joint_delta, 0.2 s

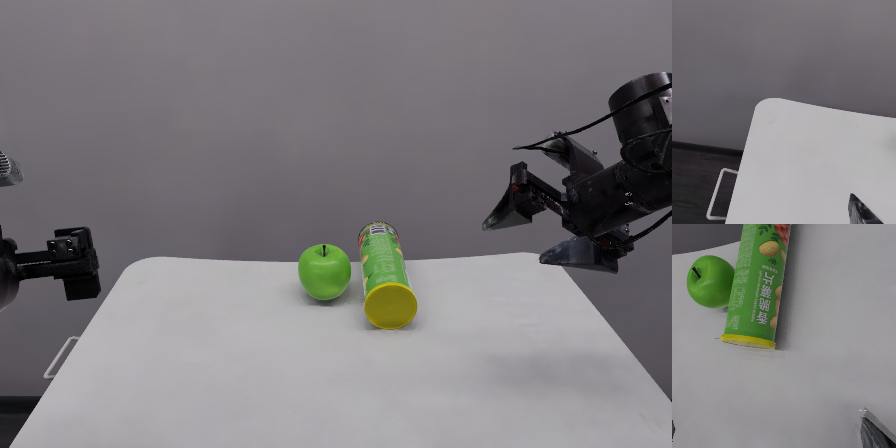R joints 5 76 35 -6 -27 18, 326 -197 164, 55 51 -66, 12 -84 -54, 88. L joints -4 3 0 -11 -6 -6, 240 303 196, 96 3 -27, 6 -99 10, 88. Camera -227 28 447, 91 -2 -42, -3 -100 0

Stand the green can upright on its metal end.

R548667704321497507500
